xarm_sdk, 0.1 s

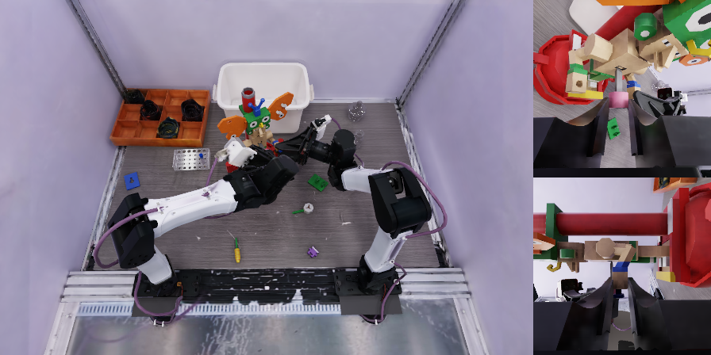R 366 -43 213, 42 91 1, 1 1 -100, 18. L 321 3 235, 94 13 -32, 33 -63 70, 24. Camera -171 7 968, 49 -1 -87, -1 -100 0
right.set_servo_cartesian([365.7, -42.5, 213.0, -89.4, -0.5, -24.8])
right.set_gripper_position(177)
left.set_servo_cartesian([321.4, 2.8, 234.7, 114.7, -39.7, 81.8])
left.set_gripper_position(233)

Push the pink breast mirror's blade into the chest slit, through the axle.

right.set_servo_cartesian([365.7, -42.4, 213.0, -89.4, -0.5, -24.8])
right.set_gripper_position(0)
left.set_servo_cartesian([320.2, 2.3, 238.6, 114.8, -38.4, 80.9])
left.set_gripper_position(89)
